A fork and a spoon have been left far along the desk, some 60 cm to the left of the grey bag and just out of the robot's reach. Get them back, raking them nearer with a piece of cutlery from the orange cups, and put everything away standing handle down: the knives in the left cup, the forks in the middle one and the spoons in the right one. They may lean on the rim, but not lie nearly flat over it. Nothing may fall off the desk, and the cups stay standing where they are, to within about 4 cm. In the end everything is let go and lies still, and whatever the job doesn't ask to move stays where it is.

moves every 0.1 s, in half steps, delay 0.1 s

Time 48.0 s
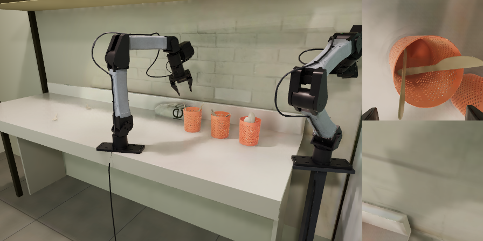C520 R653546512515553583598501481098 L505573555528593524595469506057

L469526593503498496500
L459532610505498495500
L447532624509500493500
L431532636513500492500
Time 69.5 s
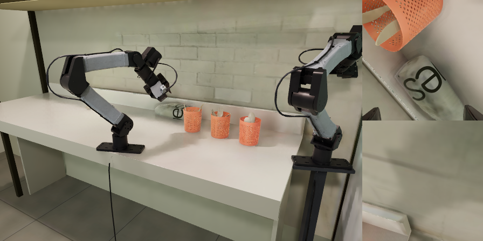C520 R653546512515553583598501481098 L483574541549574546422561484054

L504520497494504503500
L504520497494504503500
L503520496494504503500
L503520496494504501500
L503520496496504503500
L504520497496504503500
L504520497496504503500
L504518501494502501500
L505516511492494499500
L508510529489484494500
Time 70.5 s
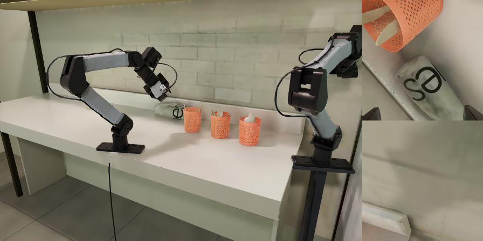C520 R653546512515553583598501481098 L483574542549574546423561484054

L511500552485472488500
L514490577482458481500
L515476599484448472500
L510470618483438463500
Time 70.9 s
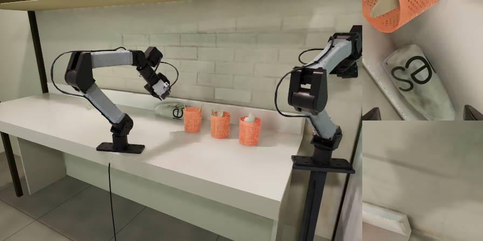C520 R653546512515553583598501481098 L482574552542576549430562464054

L500470637483430457500
L487470656484422451500
L473478672483416447500
L453486683486410442500
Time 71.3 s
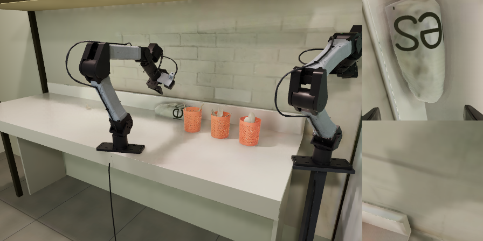C520 R653546512515553583598501481098 L479571572534574558458567439054

L430492694488406438500
L403502697493404434500
L377510697497402431500
L353522692501402430500
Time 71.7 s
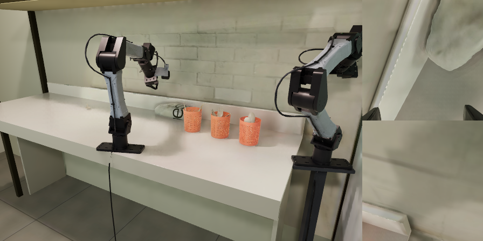C520 R653546512515553583598501481098 L463572602520572567513566426054

L330532681506404428500
L309542664512406429500
L291550644515408431500
L282558620519410434500
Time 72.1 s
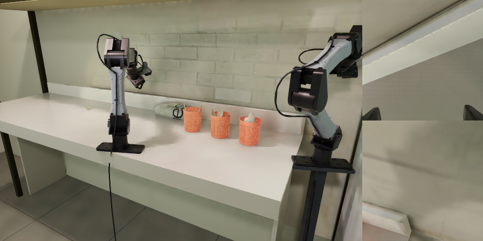C520 R653546512515553583598501481098 L432579628502568573568553449054

L279562598523416436500
L281566572526420441500
L287570550528428445500
L302570532527434451500
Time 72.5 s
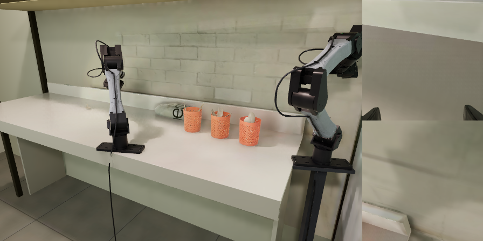C520 R653546512515553583598501481098 L389592641482563575596529498054

L322566519528442457500
L348560508525452463500
L375554501524462471500
L407544502521472477500
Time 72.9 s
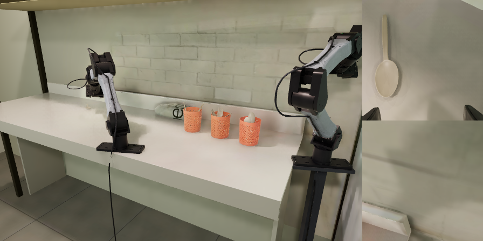C520 R653546512515553583598501481098 L362601641471560574595509530054

L441534504516482484500
L472522510511492491500
L490516515509500495500
L498516514506502497500
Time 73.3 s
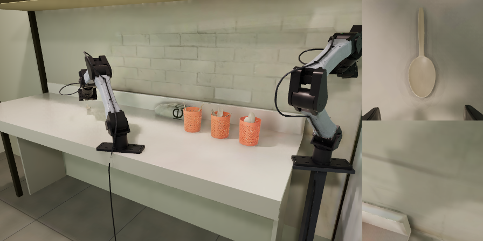C520 R653546512515553583598501481098 L355603640468559574592502539054

L498518512
L497522510
L497522510
L497522510
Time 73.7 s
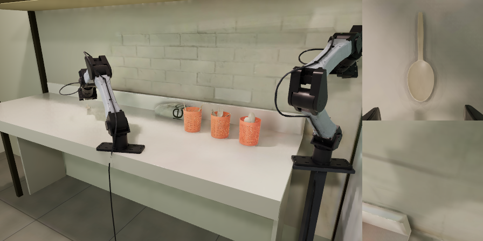C520 R653546512515553583598501481098 L355602640468558575592501539054

L497524510
L497524510
L497524508
L497518506
L497514506
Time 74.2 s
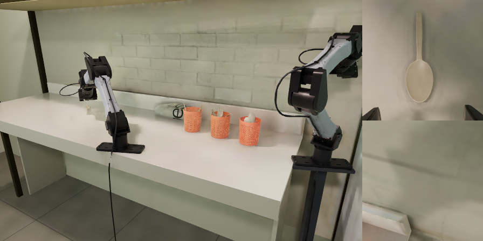C520 R653546512515553583598501481098 L355603641468558575592501538054

L497514506
L497514506
L497514506
L497514504
L498510502
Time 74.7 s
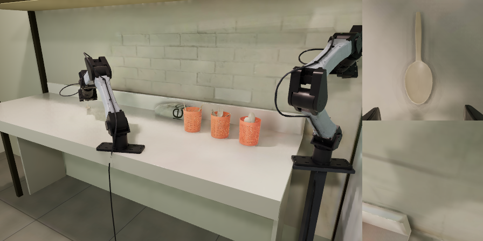C520 R653546512515553583598501481098 L355604641469557576592500538054

hold
hold
hold
L491510507
L484520514
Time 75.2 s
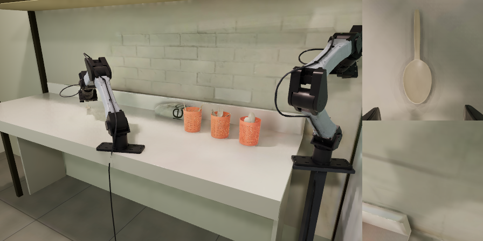C520 R653546512515553583598501481098 L355605642469557576593500538054

L480542532
L482562542
L484572542
L487574537
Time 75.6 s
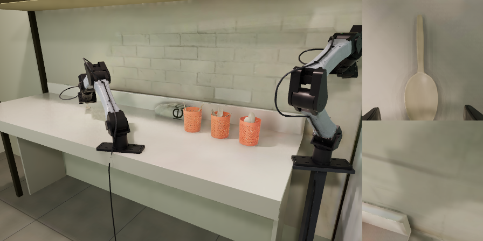C520 R653546512515553583598501481098 L350612649469556577593500538054

L490564527
L493554523
L498540514496498499494
L501530508496498499494
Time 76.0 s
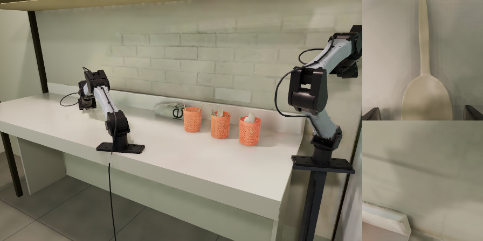C520 R653546512515553583598501481098 L347621653468555577593500538052

L504526501494498499460
L506526497494498499460
L509524495492498497469
L509522495492498497470
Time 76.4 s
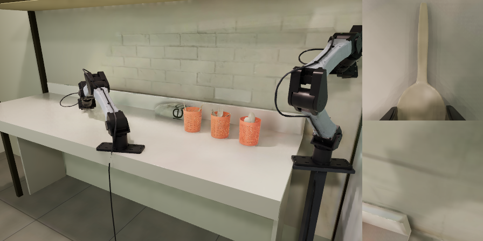C520 R653546512515553583598501481098 L347621654468554578593500538031

L509520493492498497470
L511520491492498497490
L509496481492500497490
L508472471492498497490
L526442459492500497490
L547414454492502499490
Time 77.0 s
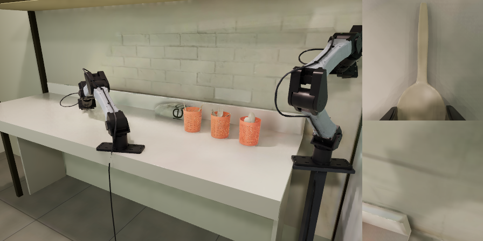C520 R653546512515553583598501481098 L348620653468555577593500538031

L560398443494504501490
L564386442497504504490
L576384429499506506490
L587386423499508506490
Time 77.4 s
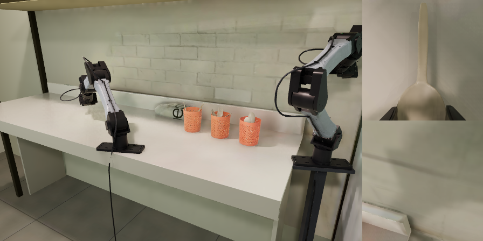C520 R653546512515553583598501481098 L356609641470559575593499537031

L594390416499510508490
L592390415501510508490
L592394413501510508490
L593400410497512508490
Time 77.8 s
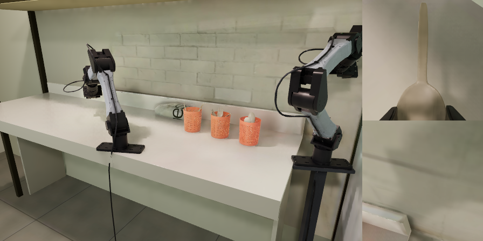C520 R653546512515553583598501481098 L368596630473559576594500534031

L595410406495512507490
L596418402493512505490
L598426398491514505490
L599430396489514505490
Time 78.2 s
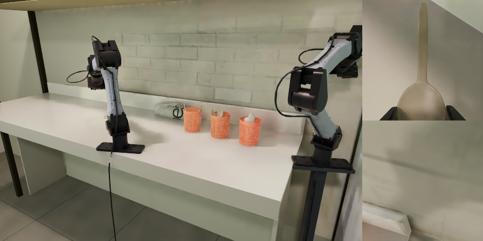C520 R653546512515553583598501481098 L381580617475557578596502529031

L599436394487516504490
L599442392488516502490
L600448388486516502490
L600454386484518502490
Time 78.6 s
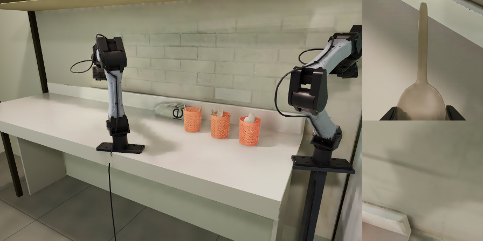C520 R653546512515553583598501481098 L395564604479556580597504523031

L600456386484520502490
L598458386482522502490
L598454386484524502490
L600446388486526502490
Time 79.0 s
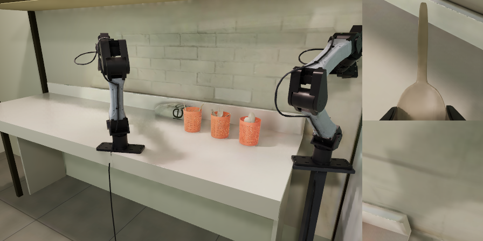C520 R653546512515553583598501481098 L409553589486558580599506514031

L600442386488528502490
L598444384487530504490
L596448384485534504490
L595452381483538504490
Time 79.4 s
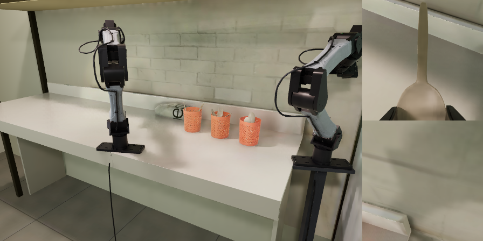C520 R653546512515553583598501481098 L426538573497557582600508498031

L579468395483534504490
L565482410483530504490
L539506435483520504490
L522516457486512502490
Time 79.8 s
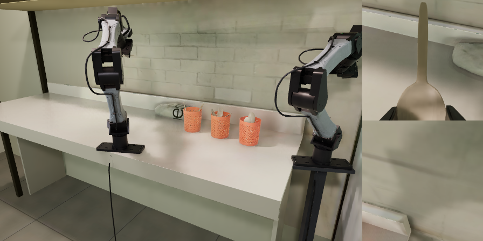C520 R653546512515553583598501481098 L436530563508559580598509484031

L510522471490506503490
L509516477494506503490
L509512481496506503490
L507512481496504503490
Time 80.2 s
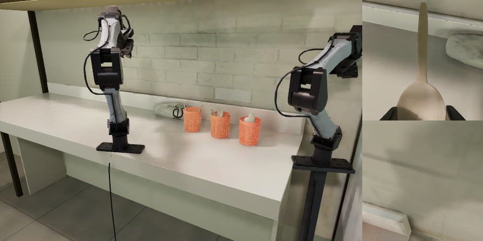C520 R653546512515553583598501481098 L437531561510562578598508481031

L506512483496504503490
L504510482
L502510482
L502510482
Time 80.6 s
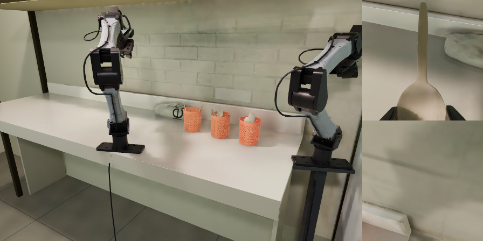C520 R653546512515553583598501481098 L437531561510562578598508481031

L502510482
L502508484
L502508484
L502508484
L502508482
L502508484
L502508484
L502506486
L502506486
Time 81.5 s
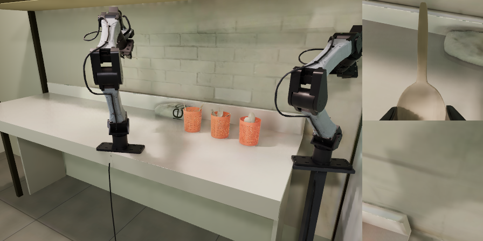C520 R653546512515553583598501481098 L438531560510563577598508480031

L502506486
L502506486
L502506486
L502506488
L501508494
L500510500
L500508502
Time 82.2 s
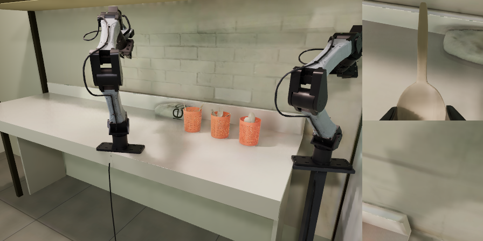C520 R653546512515553583598501481098 L438531558510562577597509479031

L500506502
L500506502
L499506504
L499506504
L497504504
L497504504
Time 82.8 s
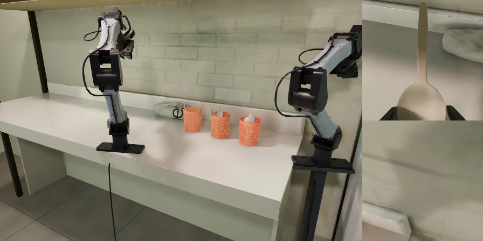C520 R653546512515553583598501481098 L438531558511563577597509479031

L497504504
L497504504
L497504504
L496504503
L499504506500500500490
L505502511499504504490
L517498520499512508490
L530494532498522514490
L543488544499530520490
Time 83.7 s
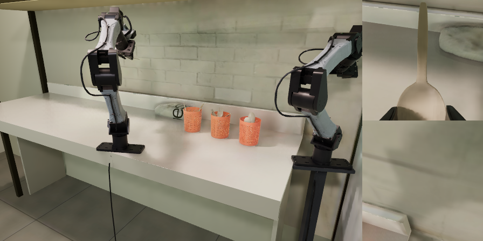C520 R653546512515553583598501481098 L440532559514564576596511474031

L557486554501536524490
L575486554502544531490
L591488557505550535490
L608488553509554538490
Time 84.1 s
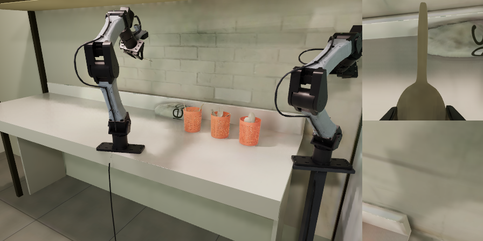C520 R653546512515553583598501481098 L455533569524570567583522448031

L627490549513560540490
L646496542517564543490
L665504530518568543490
L680512512522570543490
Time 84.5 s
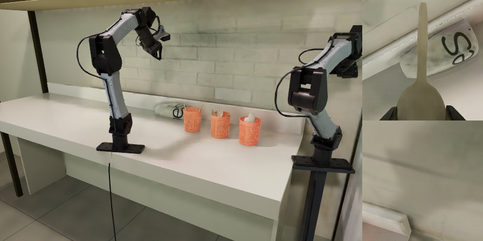C520 R653546512515553583598501481098 L476534573533573560556536425031

L693516493527572542490
L700522470529572540490
L703526448531572538490
L698532426533570537490
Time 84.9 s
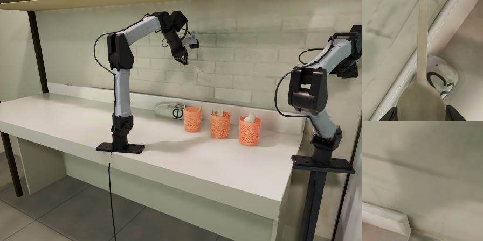C520 R653546512515553583598501481098 L515540567542577549504552415031

L689538402536570535490
L673544384536568531490
L656546372537564527490
L639546367535558523490
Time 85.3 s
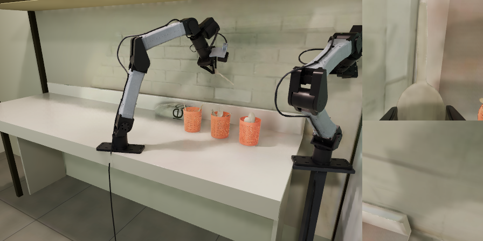C520 R653546512515553583598501481098 L543547548546578542465560428031

L620544369534554519490
L599542376532548516490
L577538389528540514490
L561530409525532509490
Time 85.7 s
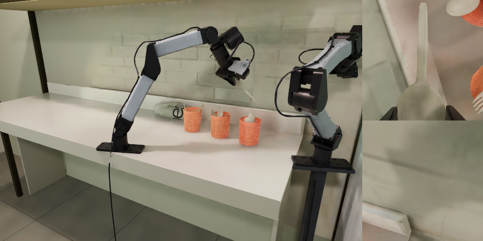C520 R653546512515553583598501481098 L562555522551578537437563454031

L543524433519522507490
L527516463514512504490
L517506490510504501490
L511502506506500499490
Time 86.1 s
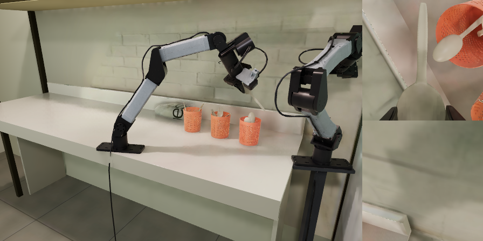C520 R653546512515553583598501481098 L568559508553577536429563470031

L509502511
L509504511
L507506511
L507506511
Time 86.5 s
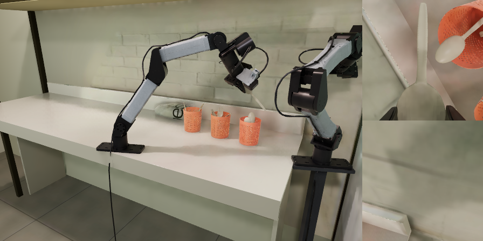C520 R653546512515553583598501481098 L569559508554576536429564471031

L507506511
L505506511
L505506511
L505508511
L505508511
L505508511
L505506511
L505506511
L505506511
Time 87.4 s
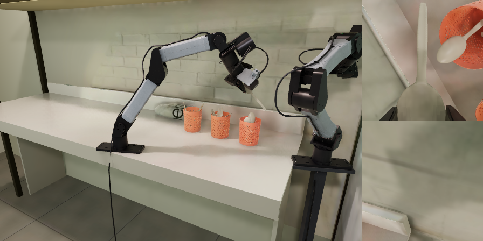C520 R653546512515553583598501481098 L569559508554576536429564472031

L505506509
L505506509518520513490
L505506509537544525490
L505506509552564535490
L503508508559576540490
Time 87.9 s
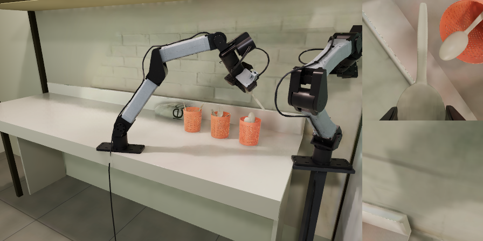C520 R653546512515553583598501481098 L569558509555575537421561491031

L495516520553558541490
L490524529543538538490
L493516535542524530490
L499508536543522524490
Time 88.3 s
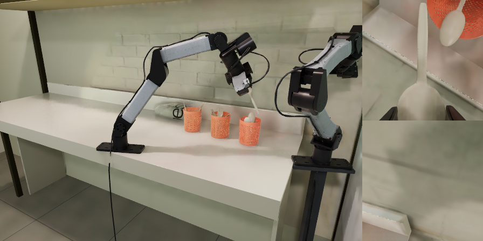C520 R653546512515553583598501481098 L569559510552575541415546525031

L508522533537516523490
L514542528531512522490
L517572520521508523490
L517590512513504524490
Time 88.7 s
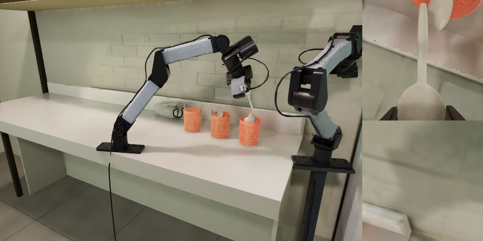C520 R653546512515553583598501481098 L570562513549573548414533538031

L517598510507500525490
L519598509505498523490
L515598508505498523490
L507592509503498523490
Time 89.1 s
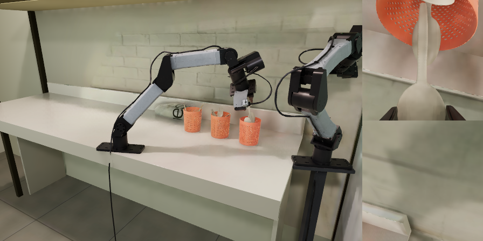C520 R653546512515553583598501481098 L573575513541577549411522540031

L503578508504498519490
L503572508504498519490
L501558508504498515490
L499548508502498512490
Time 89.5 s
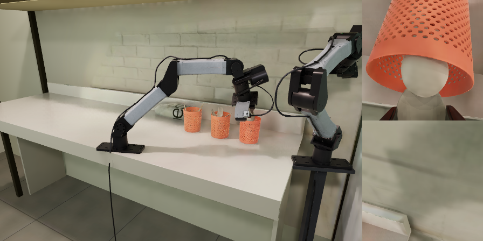C520 R653546512515553583598501481098 L574587513535579550410515540031

L495530509503498510518
L495518507503498508518
L495518507503498506516
L493516509503498506500
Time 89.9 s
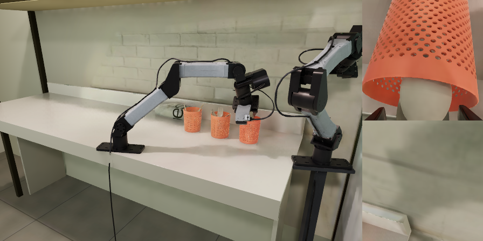C520 R653546512515553583598501481098 L575589513534580550409513540047

L491516509503498508500
L491516507501498508500
L491486507502498500500
L489456509501498494500
L483426508502498488500
L477398507500498482500
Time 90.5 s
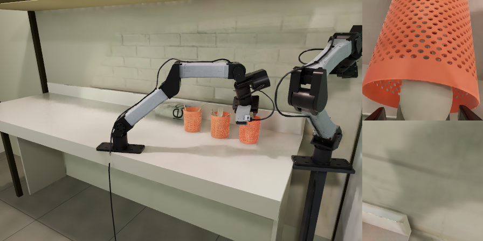C520 R653546512515553583598501481098 L574589513534580550409513540047

L456380500498500482507
L439380492498502486507
L435404491499502492507
L438428494
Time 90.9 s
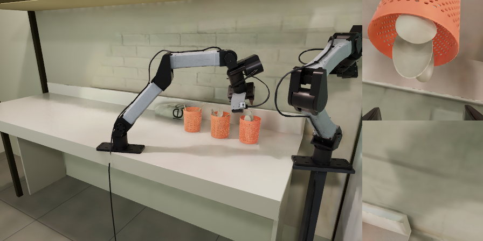C520 R653546512515553583598501481098 L569574514540577550411521540055

L456464494
L470486496
L482494498
L484496500
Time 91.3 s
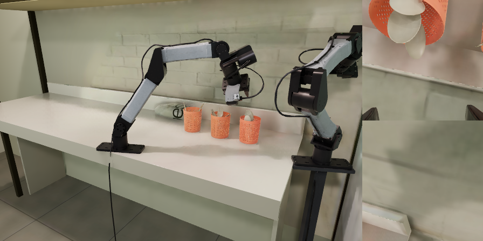C520 R653546512515553583598501481098 L564568513542576549411522541057

L486494500
L486494498
L486492498
L486492498
L486492498
L486492498
L486492498
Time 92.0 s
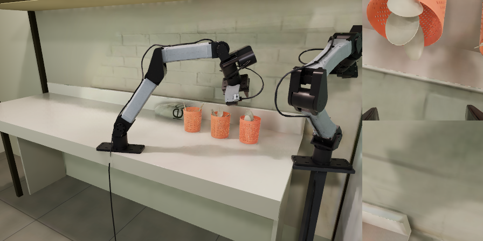C520 R653546512515553583598501481098 L564568513541577549411522541057

L488490500
L490490501
L490490501
L490490501
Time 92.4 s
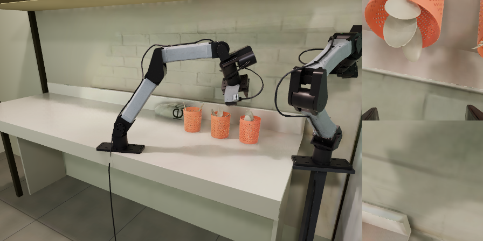C520 R653546512515553583598501481098 L563568513541577549411521541057

L492490501
L492488501
L492490501
L492490501
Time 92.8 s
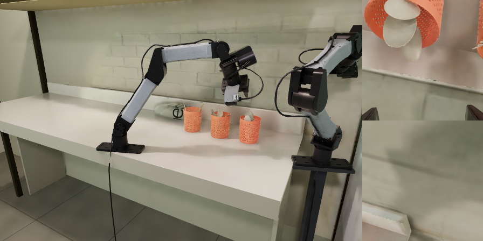C520 R653546512515553583598501481098 L563568513541577549411521541057

L492488501
L492488501
L492490501
L492488501
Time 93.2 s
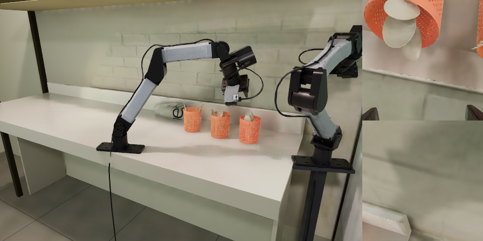C520 R653546512515553583598501481098 L563568513541577549411521541057

L492488501
L492488501
L492488501
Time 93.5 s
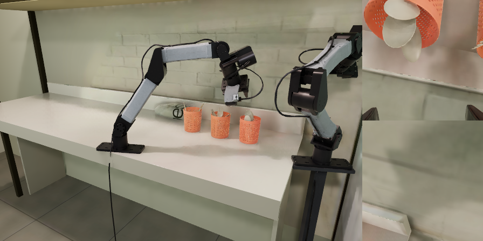C520 R653546512515553583598501481098 L563568513541577549411521541057

done
